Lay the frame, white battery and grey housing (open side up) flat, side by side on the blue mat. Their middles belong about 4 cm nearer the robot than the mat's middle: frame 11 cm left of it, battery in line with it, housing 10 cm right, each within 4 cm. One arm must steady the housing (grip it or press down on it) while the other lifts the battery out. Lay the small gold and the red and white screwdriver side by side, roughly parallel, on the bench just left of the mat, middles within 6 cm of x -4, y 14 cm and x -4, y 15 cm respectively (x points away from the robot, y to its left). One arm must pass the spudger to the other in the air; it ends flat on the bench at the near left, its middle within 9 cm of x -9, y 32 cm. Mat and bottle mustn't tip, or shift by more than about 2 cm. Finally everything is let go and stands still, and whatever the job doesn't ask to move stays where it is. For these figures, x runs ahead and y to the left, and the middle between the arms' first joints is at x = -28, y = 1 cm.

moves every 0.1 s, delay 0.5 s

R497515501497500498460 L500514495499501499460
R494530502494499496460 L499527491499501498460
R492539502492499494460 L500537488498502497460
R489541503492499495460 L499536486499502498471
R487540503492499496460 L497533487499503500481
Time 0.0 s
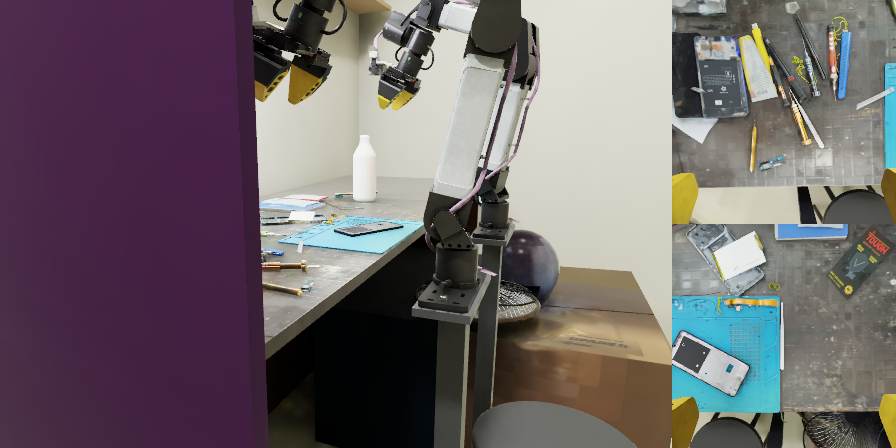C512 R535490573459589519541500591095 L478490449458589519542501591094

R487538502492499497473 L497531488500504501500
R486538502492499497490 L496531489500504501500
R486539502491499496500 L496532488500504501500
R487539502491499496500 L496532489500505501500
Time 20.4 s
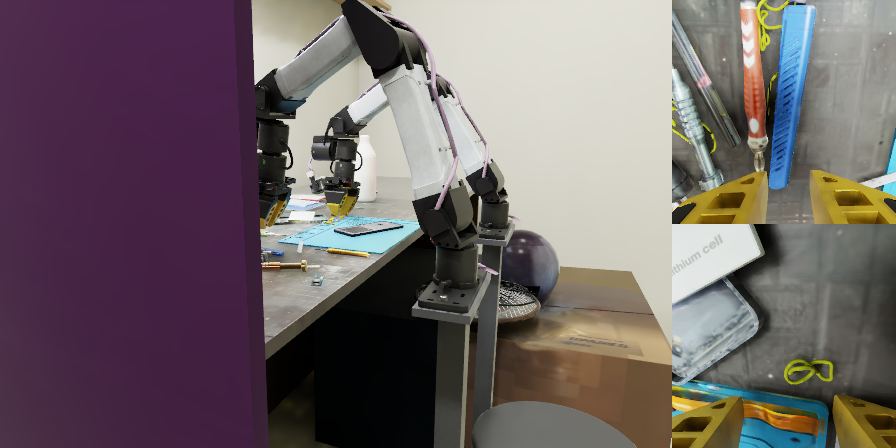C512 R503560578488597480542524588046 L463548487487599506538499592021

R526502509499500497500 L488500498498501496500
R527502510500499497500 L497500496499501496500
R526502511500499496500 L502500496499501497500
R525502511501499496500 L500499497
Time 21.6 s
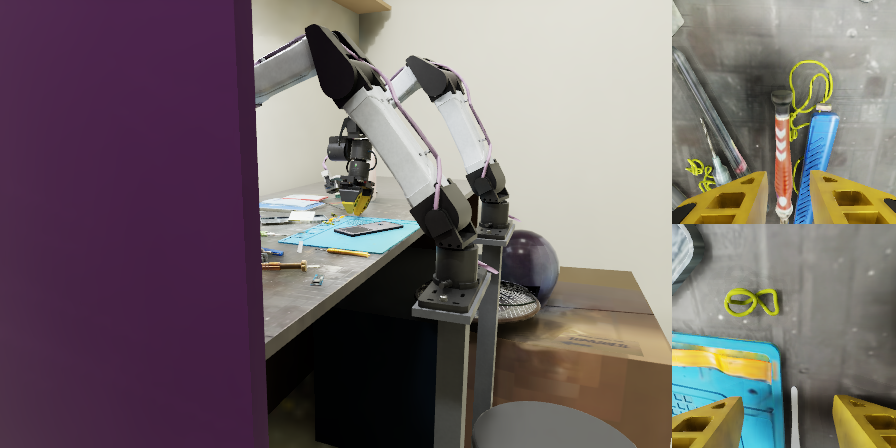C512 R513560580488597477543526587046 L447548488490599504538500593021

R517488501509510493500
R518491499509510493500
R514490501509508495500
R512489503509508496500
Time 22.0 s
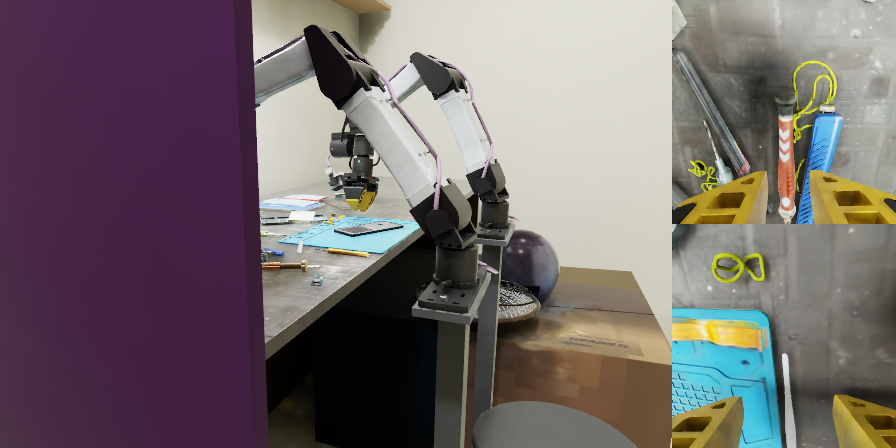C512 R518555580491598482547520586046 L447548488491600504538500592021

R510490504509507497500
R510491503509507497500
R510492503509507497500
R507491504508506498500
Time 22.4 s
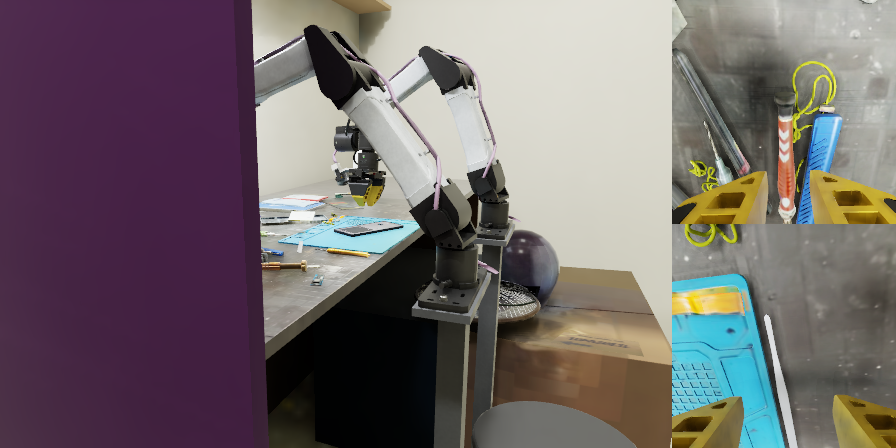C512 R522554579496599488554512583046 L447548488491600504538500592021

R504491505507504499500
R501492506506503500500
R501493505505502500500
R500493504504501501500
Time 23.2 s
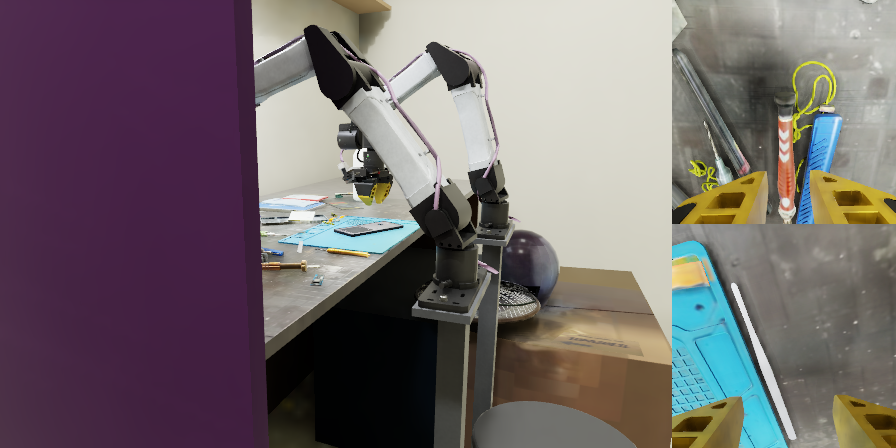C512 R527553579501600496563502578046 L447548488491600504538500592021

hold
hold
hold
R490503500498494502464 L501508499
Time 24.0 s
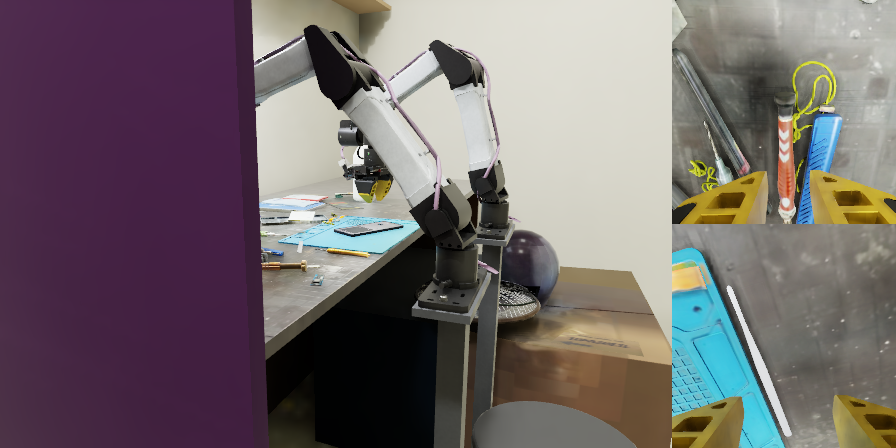C512 R527551580501600500563500578046 L447548488491600504538500592021

R480521496492485503500 L500529499
R487518496494490502500 L498520500
R491517498496494502500 L498513500
R493516499497496502500 L500508499
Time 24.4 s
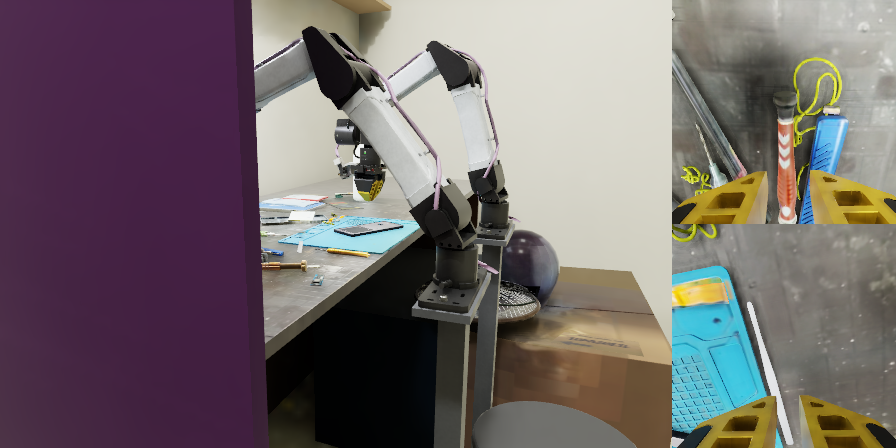C512 R521552580497600497554504584011 L449553488492600503538500592021

R494517498497497501500 L502507498
R497519497496498500500 L503506497
R500521496496498499500 L502503498
R501520495496498498500 L502503498
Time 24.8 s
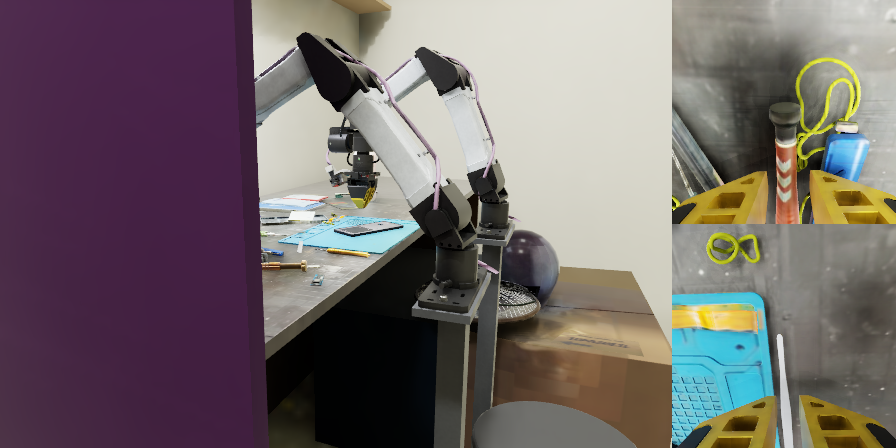C512 R518556579497600492545508589011 L448558488492600504538500592021

R501519495496498498500 L502502498
R500518496496498498500 L502501499
R501517496496498498500 L502501499
R502516496496498498500 L502501500
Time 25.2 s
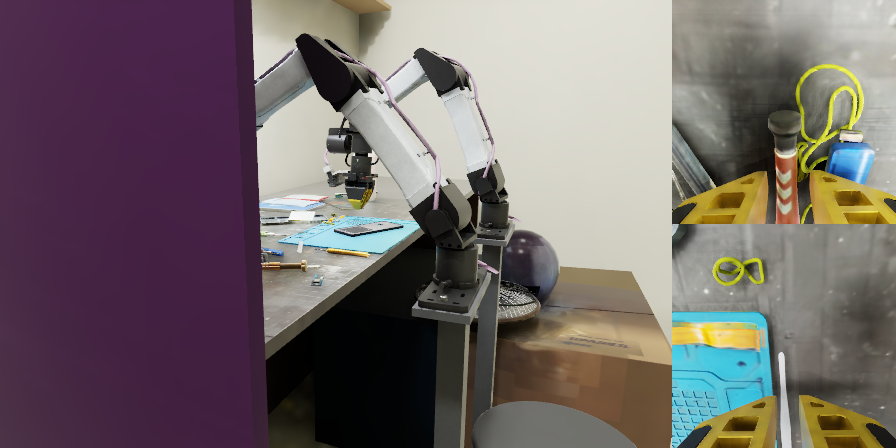C512 R516557580494600493544509589011 L448560488491600504539500592021

R503515497496498498500
R504514499496498498500
R505514500496499498500
R506514502497499497500
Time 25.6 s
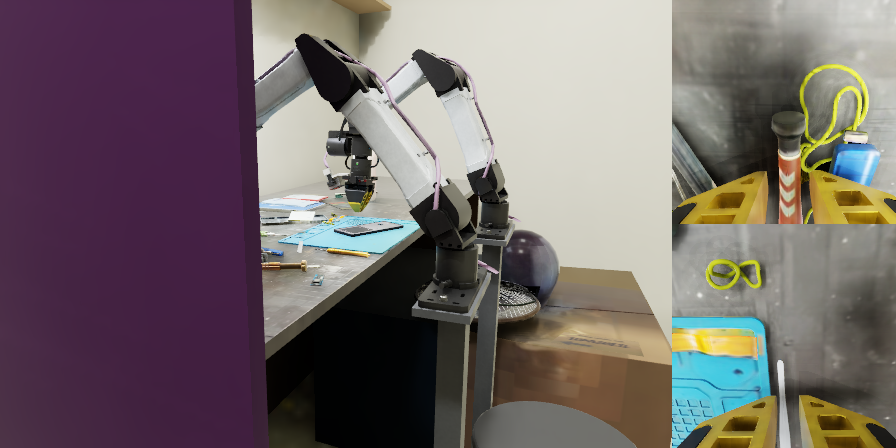C512 R516559580494600493544509589011 L448560487491600504539500592021

R506514502498499497500
R507514503501499495500
R507514505504499494500
R508514505505499493500
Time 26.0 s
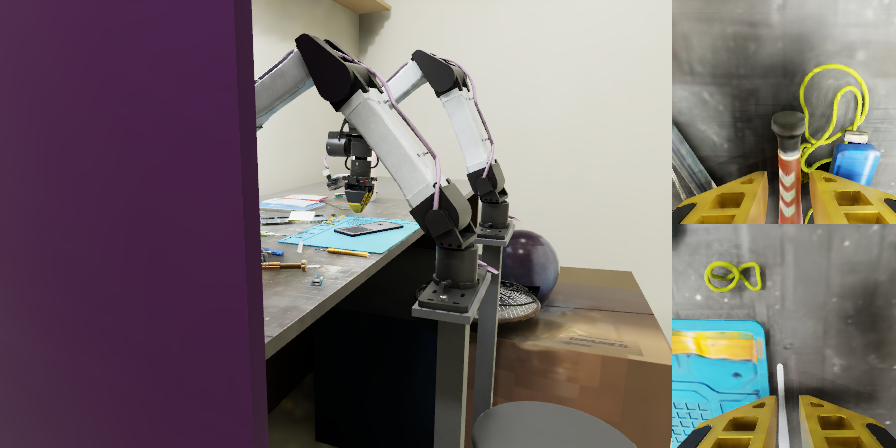C512 R516559580494600493543509590011 L448560487491600504539500592021

R508513506505500493500
R506512503503500495500
R504512501501500496500
R504512499500500497500
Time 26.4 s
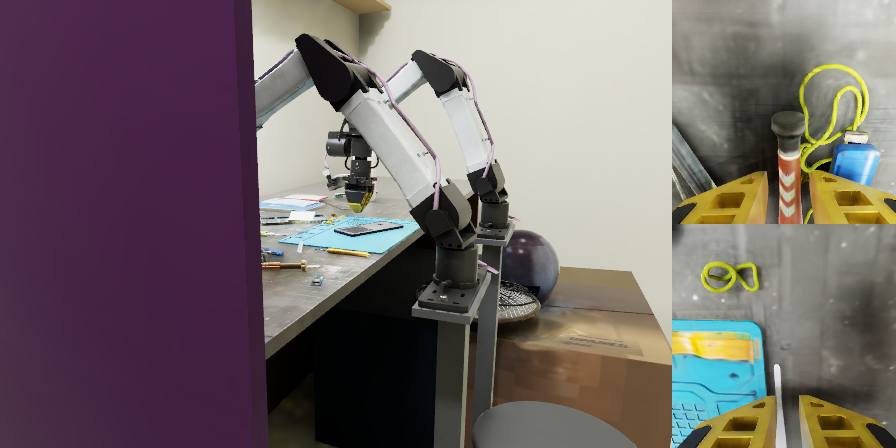C512 R516559582495600496543506590011 L448560487491600504539500592021

R503511499499501497500
R503511498499501497500
R503510498498501497500
R503510498498500498500
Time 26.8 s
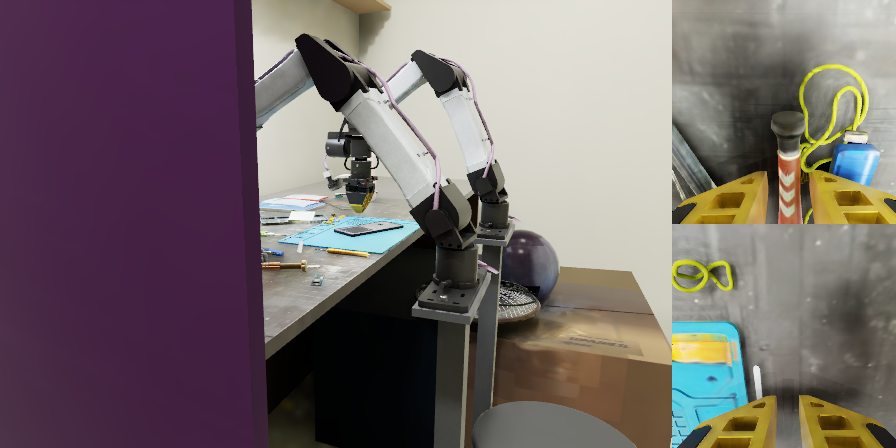C512 R517560583498600501542500591011 L448560487491600504539500592021

R502508498
R501505499
hold
hold
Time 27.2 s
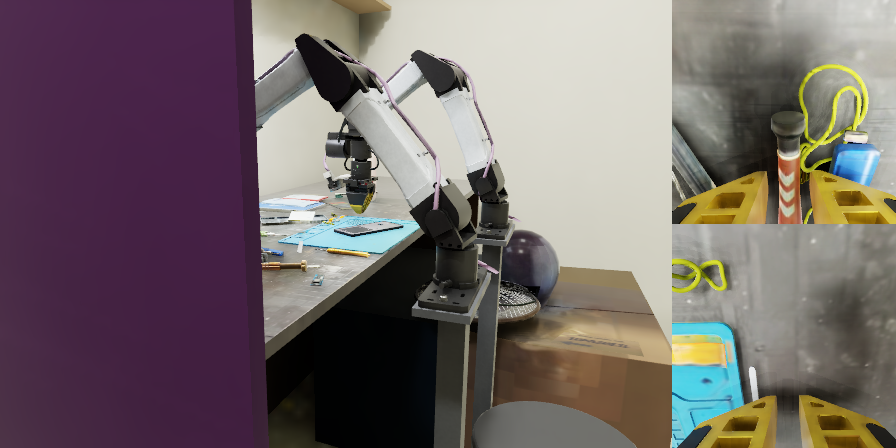C512 R517560583499600502543499590011 L448560487491600504539500592021

hold
hold
hold
hold
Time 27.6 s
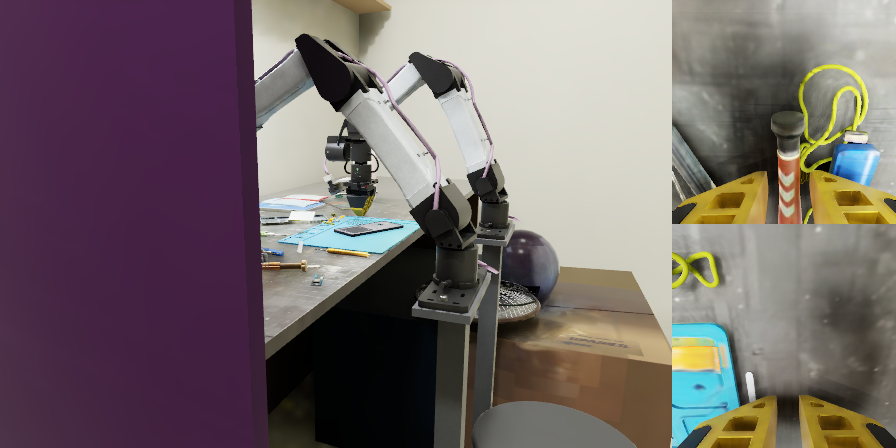C512 R518562583500600501543499590011 L448560487492600504539500592021

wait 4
L500500499500500500479
L500500499500500500479
L499499499499500501490
L499499498498500501490
L499499498498500501490
R501492500500501499500 L499497498
R501483499 L499495498
R500481500500510499500 L499493498
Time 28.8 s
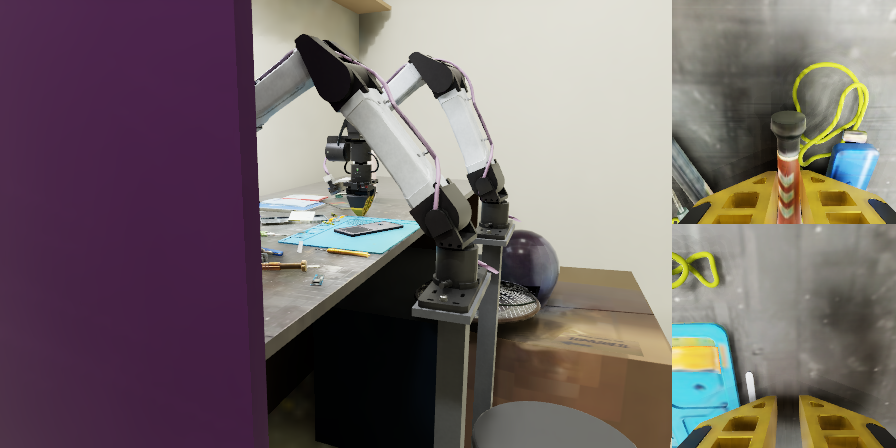C512 R518562583500600501543499590011 L449560488493600505539498592011

R500480500500518499500 L498491498
R499481499501524500500 L498489498
R500484498501527500500 L498487499
R500485498501529500500 L496485500
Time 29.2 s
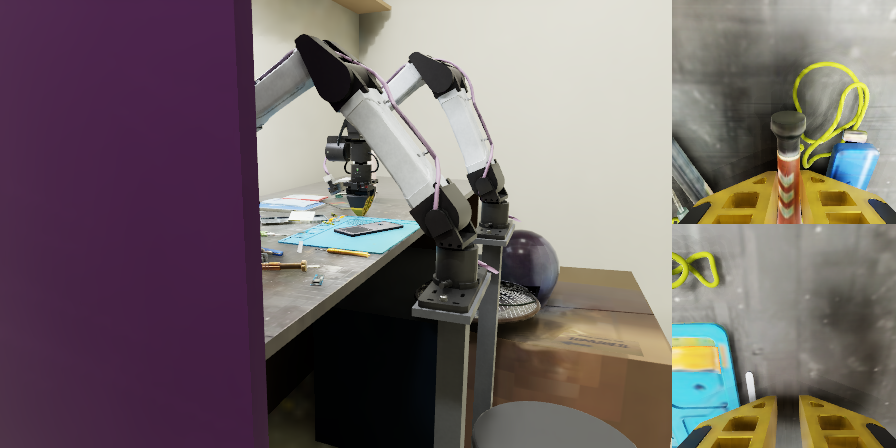C512 R518562583501600500543499590011 L449560488493600505539498592011

R498484498501529500500 L493484502501500504490
R497484498502530500500 L491482503501500505490
R496484499502530500500 L490480504502500505490
R498486498502530500500 L490478505502500505490
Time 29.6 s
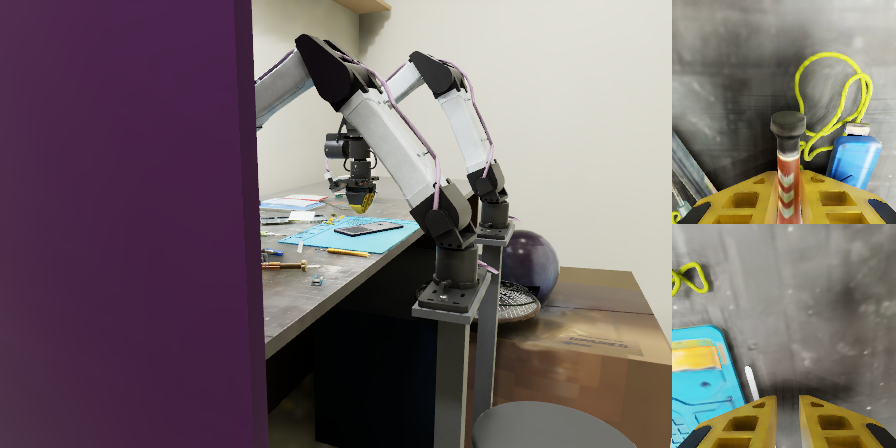C512 R518560583502600500556499583011 L450560487495600504539499592011

R498487499502530500500 L489478505502500506490
R499488499502530499500 L490478505502500506490
R498488499502530499500 L490478504502500506490
R498488499502530499500 L489476505502500506490
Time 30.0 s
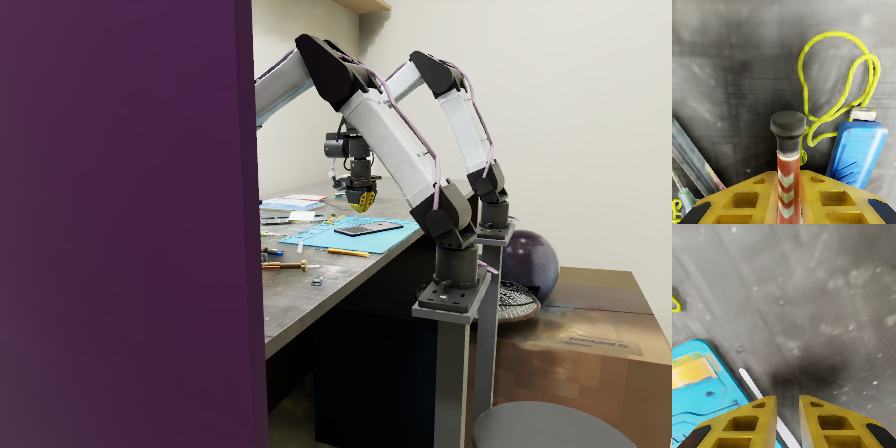C512 R518559582503600499576498565011 L451560486497600502539499592011

R499488499503530499500 L488474505503500506490
R499488499503530499500 L488474505503500506490
R499488499503530499500 L490476505503500506490
R499488500503530499500 L491476505502500506490
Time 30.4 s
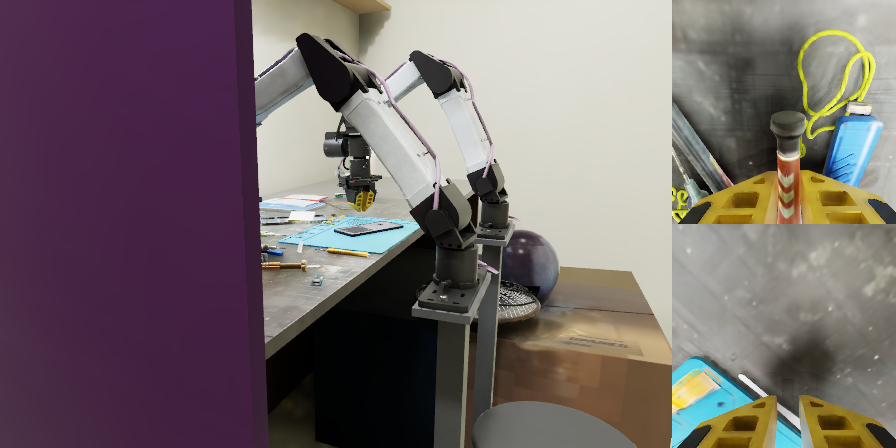C512 R518558582504600499591497541011 L451558486497600502539499592011

R499488500503530499500 L491475504502500506490
R499488500504530499500 L490474505503500506490
R499488499504530498500 L489474504503500507490
R499489500503521499500 L490476505503500507490
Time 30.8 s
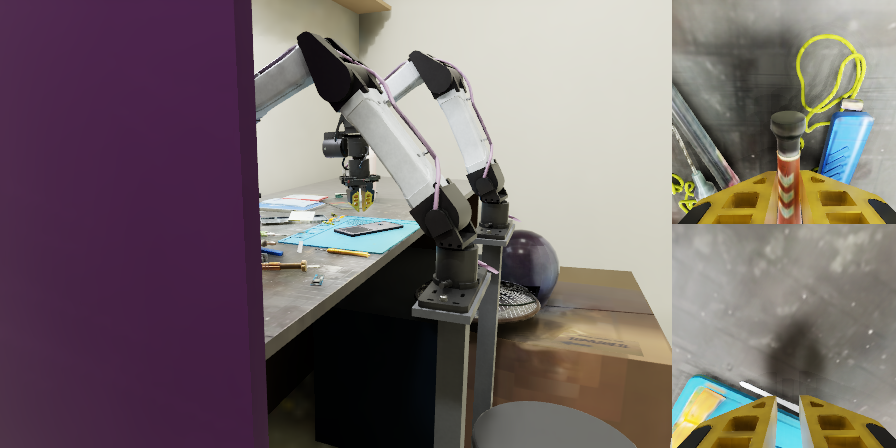C512 R518558581505600498599496510011 L451556486497600502539499592011

R500489501503513499500 L490477505503500507490
R501489501503507499500 L490477505503500507490
R501489501503504499500 L489477505503500507490
R501489502502503499500 L489477505503500507490
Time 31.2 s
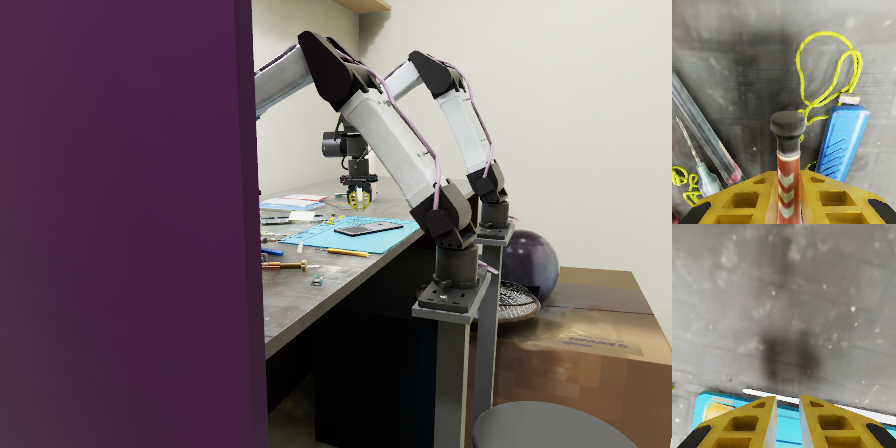C512 R517558581505600498598495482011 L451555486498600502539499592011

R502489502 L489477505503500507490
R501490501 L490480505503500506490
R501492501 L494484503502500505490
R501494500 L496487502502500504490
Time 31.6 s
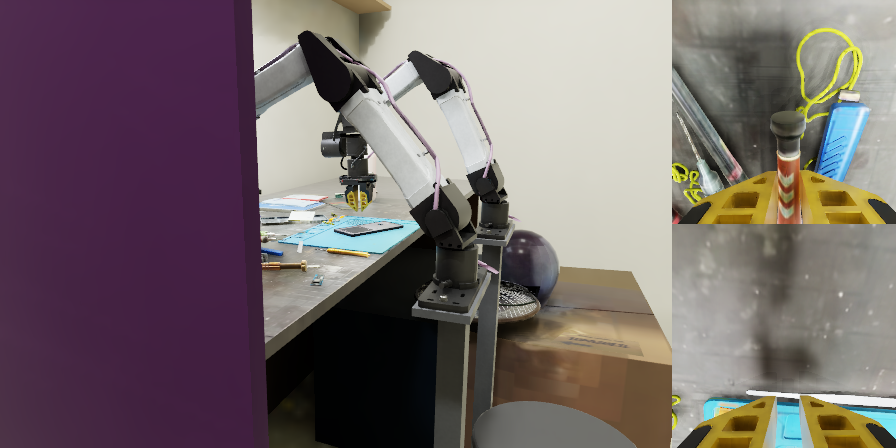C512 R517558581505600498596495472011 L451555486498600501539500592011

R500494501 L498493501
R499495501 L499498500
R499495501 L499502500
R498496501 L500504500
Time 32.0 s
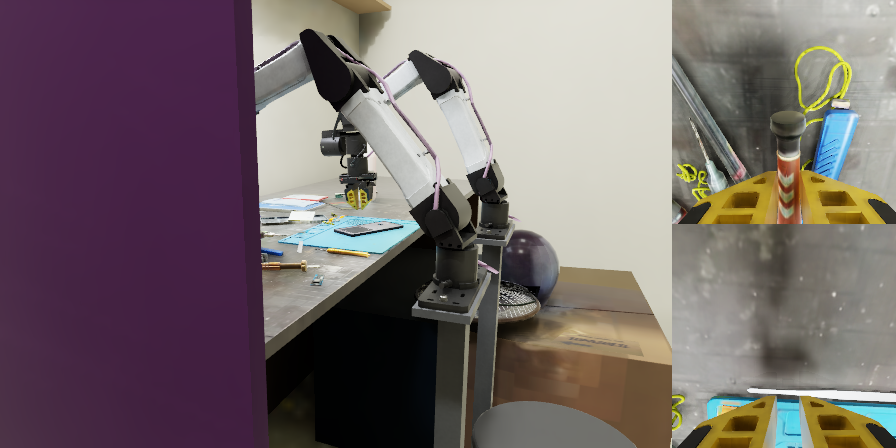C512 R517557581507600499595493470011 L449551487494600503539499592011

R498496501 L500504500
R498496501 L501504500
R499498500 L501504500
R499499500 L501504500
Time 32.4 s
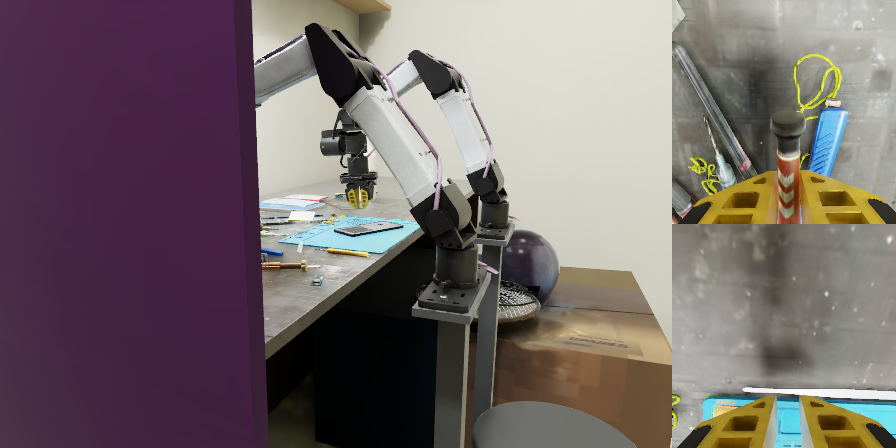C512 R518556581508600499595492470011 L448548487492600504539499592011

L501503499
L501503500
L501502500
hold
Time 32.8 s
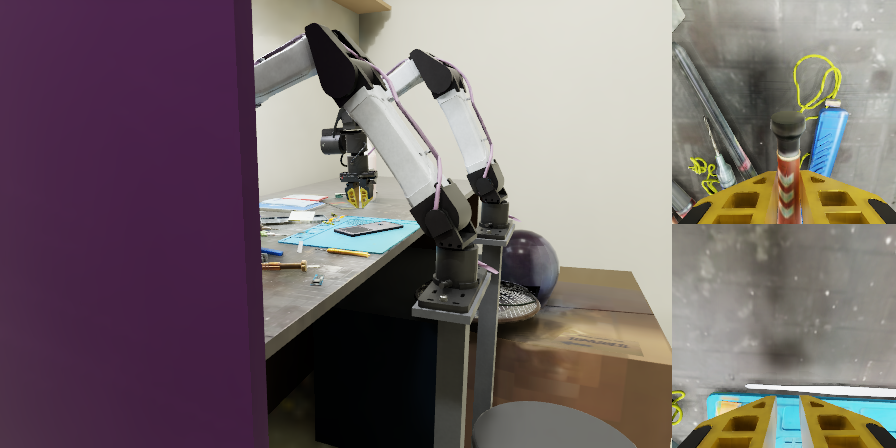C512 R517555581507600499595493470011 L448548487492600504539499592011

hold
R500505500500499502540 L509501498
R499509500500499504540 L518501496
R500512499500500503530 L531498493500501500490
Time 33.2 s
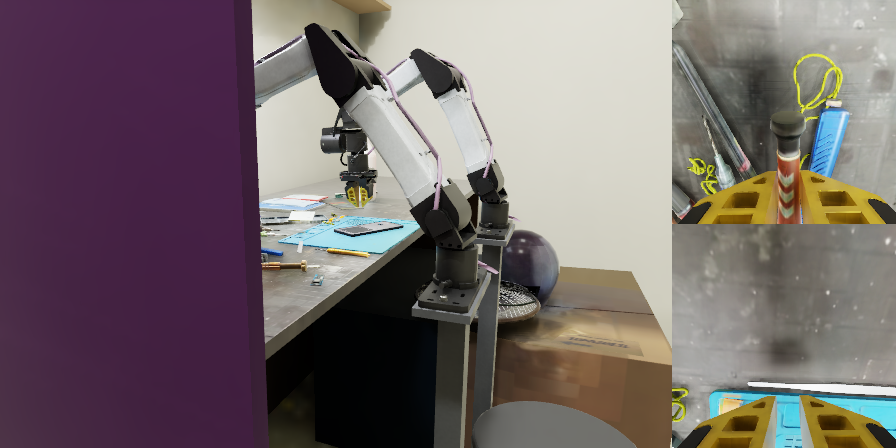C512 R517555581506600500595494470011 L448549487492600504539499592011

R500513499500500502510 L536490494
R499510500500500502505 L528486498502501504490
R499510500 L527487498503501504490
R500511499 L529492496502500504490
R501511499 L535495494
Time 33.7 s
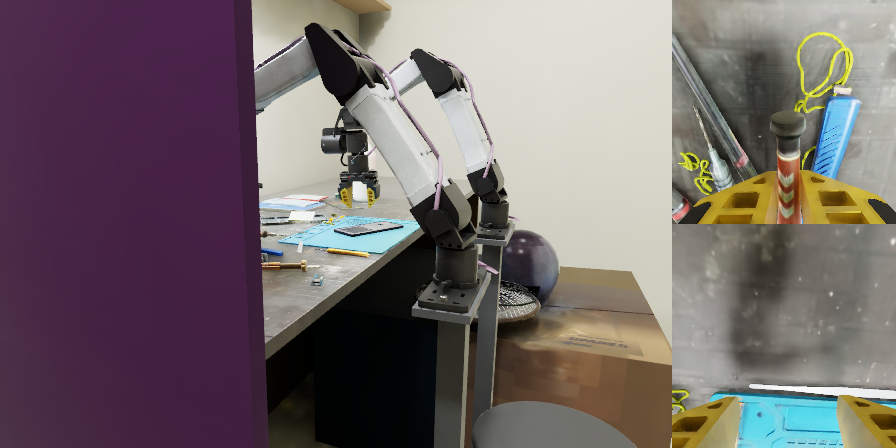C512 R517557581505600500595495470055 L454552485496600502539500592011

R502512498 L537495494501500502490
R502512498 L536495495502500503490
R502512498 L534497494502500503490
R502512498 L534503494
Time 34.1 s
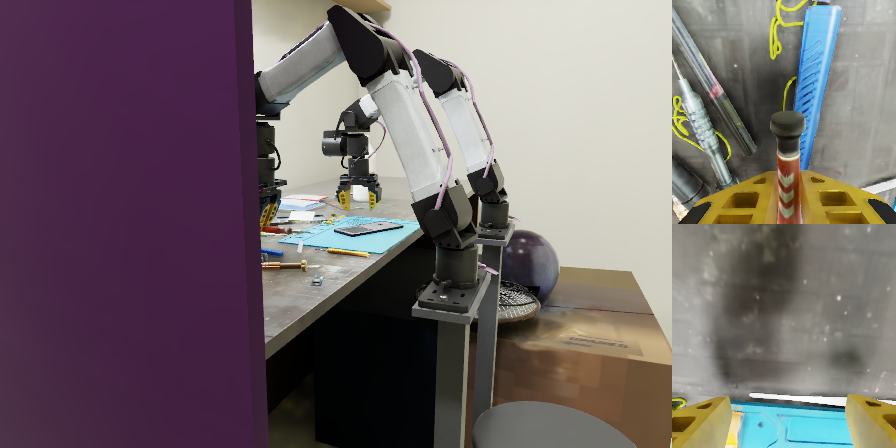C512 R517558581503600502595498470059 L466550483494600503541500591011

R503513497 L533509495502500502490
R504512497 L522508497
R504512496497500498500 L513513499
R504511495 L506517502502498503490
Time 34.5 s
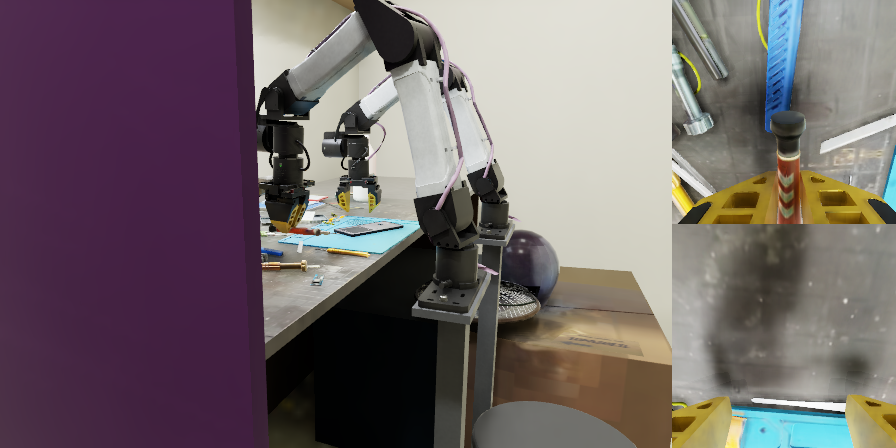C512 R516559582502600502595499470059 L481549479494600503543500590011

R505511494 L502521502502498502490
R506511494 L499520502501498502490
R507511493 L495512505502499502490
R507509494 L495508505
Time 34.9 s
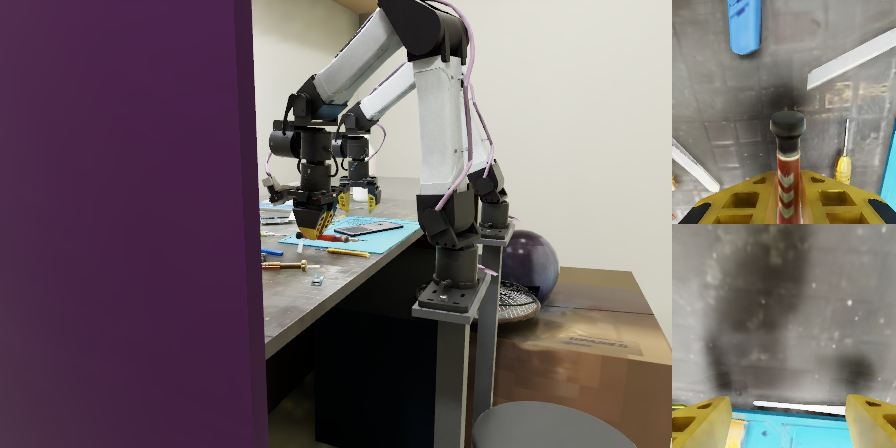C512 R516559582502600502595499470059 L491553477495600503545500589011

R507508494498499499500 L497506502
R507506495499498500500 L499505501
R508504496499494501500 L501505499
R509503498499490501500 L502505499
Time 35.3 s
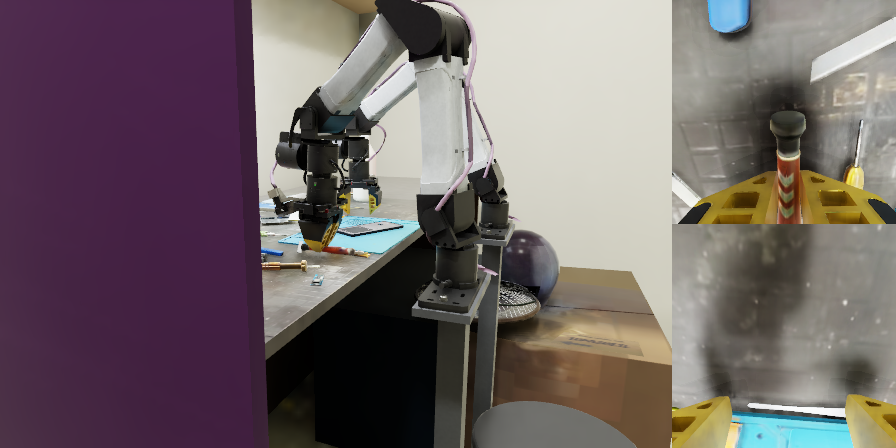C512 R517560581503600502595498470059 L492558477493600504544499590011

R510503501499485500500 L501503499
R511504504499482500500
R513504506499479500500
R515504509499477500500
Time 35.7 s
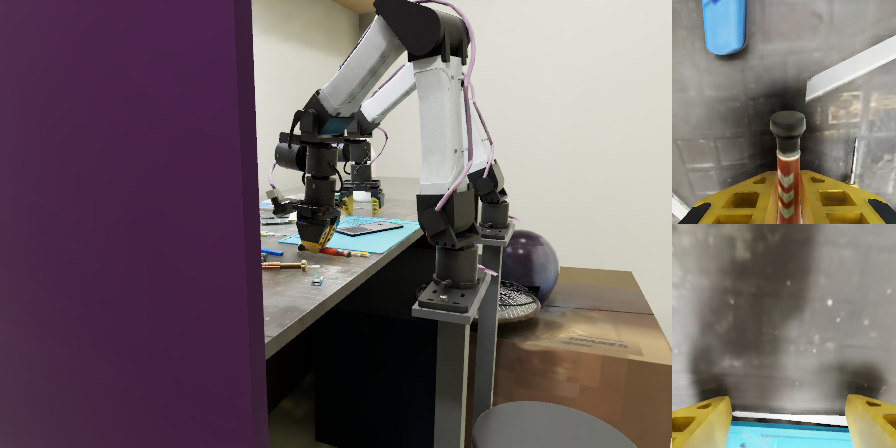C512 R519562580504600501596497471059 L491559478492600505544499590011

R516503511499475500500
R515503512500474500500
R514503512500474500500
R514503513500474500500
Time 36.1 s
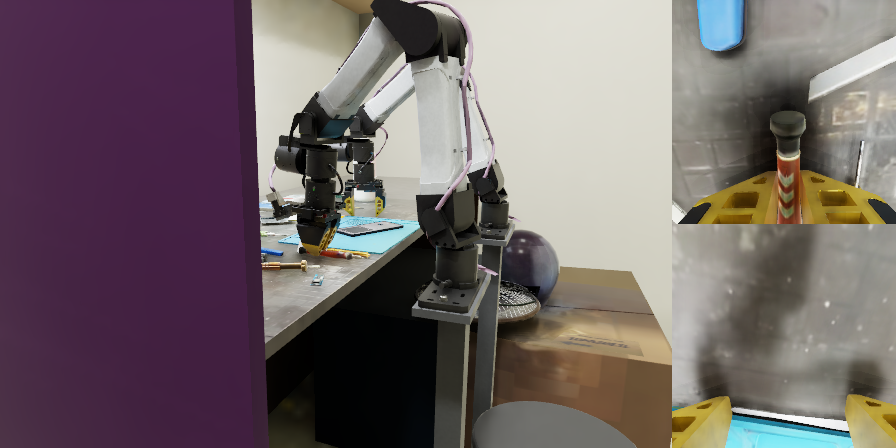C512 R521561580503600501599497484059 L491560477493600505544499590011

R512504513500475500500
R512504513500477500500
R509500509500483500500
R506496506500488500500
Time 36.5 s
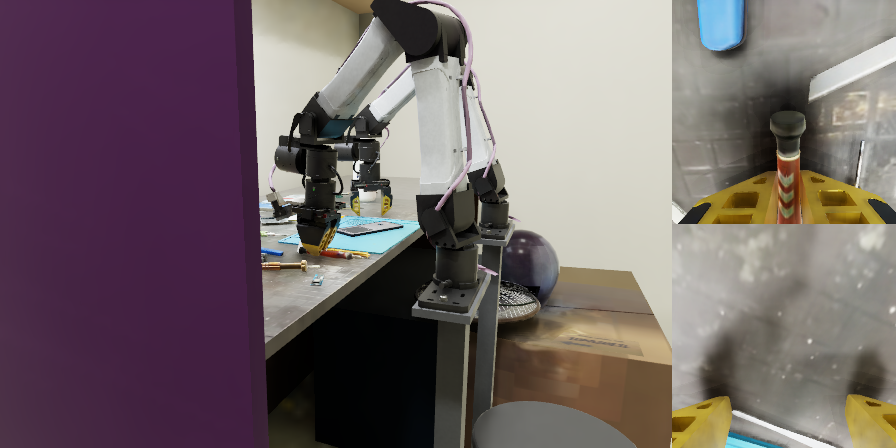C512 R525561583503600501600497506059 L491560477493600505544499590011

R503489504500488500500
R501484504500488500500
R502480498499484500500
R503479492499481500500
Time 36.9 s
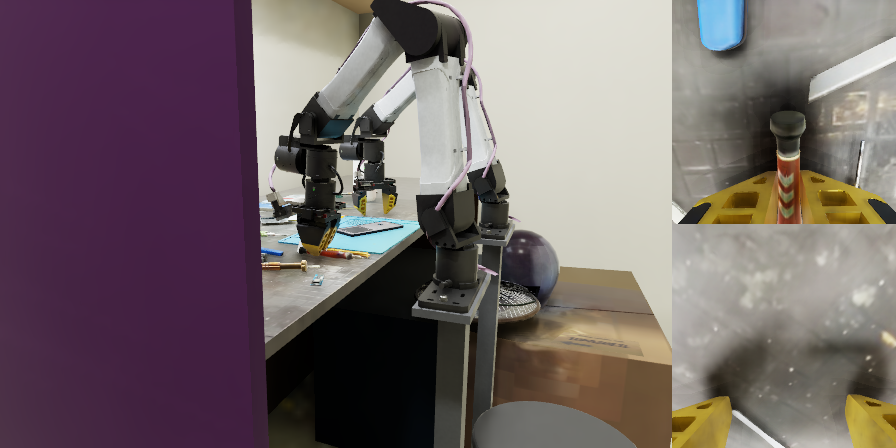C512 R528561587502600502595497530059 L491560477493600505544499590011

R505485491498485500500
R505488489498484500500
R504492486497483500500
R503494486497484500500
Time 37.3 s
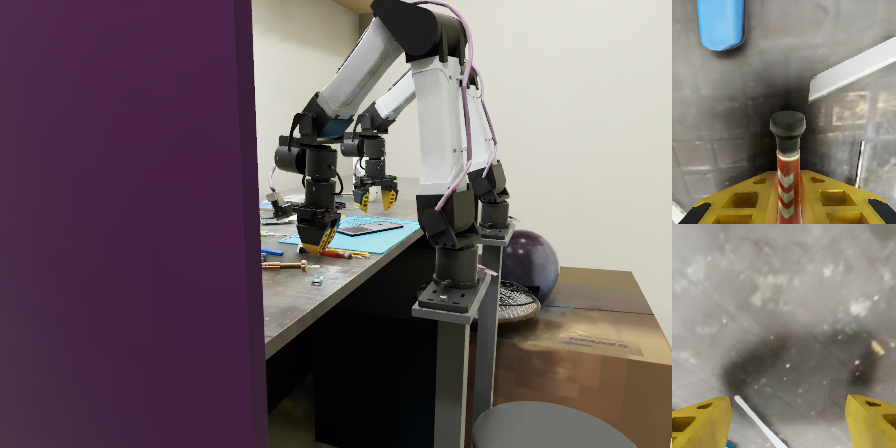C512 R528558588501600503591498541059 L491560477493600505544499590011

R503497484497484499500
R505501484496486499500
R505503483496486499500
R506504485496488499500
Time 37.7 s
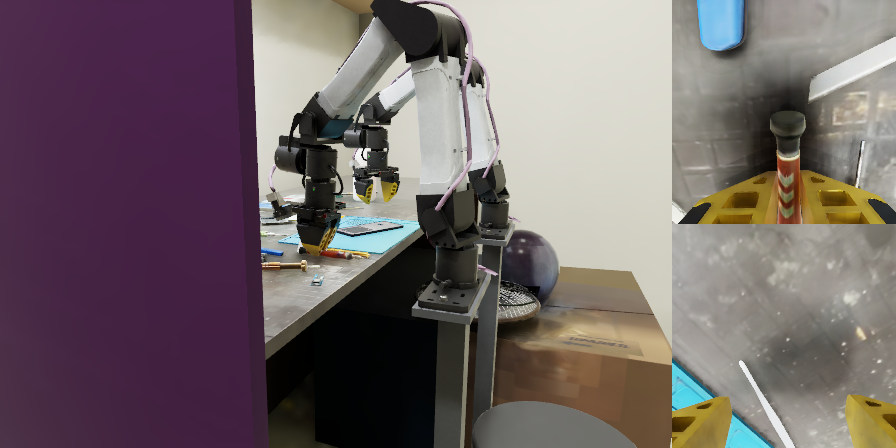C512 R529552586501600503584498554059 L491560477493600505544499590011

R504503486496488499500
R504504485496487500500
R504504486496488500500
R503504488496492500500
